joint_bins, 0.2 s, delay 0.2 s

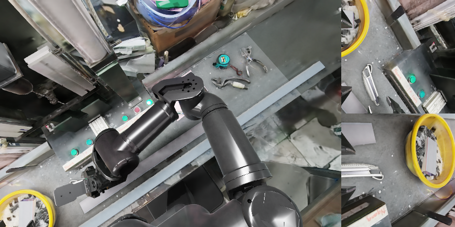R joints 115 -164 -89 -118 -90 44 -36, 263 192 94, 18 67 -72, 97 -26 1, 47. L joints 73 58 92 -149 85 74 -17, 265 355 212, 45 -29 -85, -55 -83 0, 83. Camera 199 -150 759, 16 -11 -98, -55 -83 0

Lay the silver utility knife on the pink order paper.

129 125 129 132 130 127 129 114 128 128 128 128 128 128 128 197
